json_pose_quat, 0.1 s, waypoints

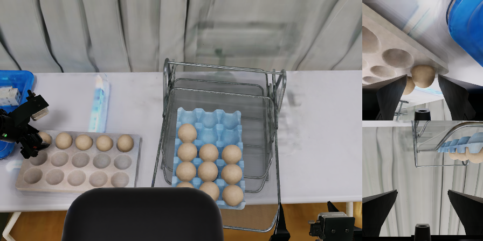R 250 -247 243, 99 2 -12, -2 100 1, 86. L 536 319 45, 33 -42 -85, 77 64 -2, 54. Camera -7 -5 856, 59 -4 -80, -3 -100 3
{"right": {"position": [0.250, -0.247, 0.243], "rotation": [0.664, -0.004, 0.748, 0.012], "gripper": 0.086}, "left": {"position": [0.536, 0.319, 0.045], "rotation": [0.247, 0.408, 0.870, -0.125], "gripper": 0.054}}

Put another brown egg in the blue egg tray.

{"left": {"position": [0.535, 0.318, 0.045], "rotation": [0.246, 0.406, 0.871, -0.125], "gripper": 0.039}}
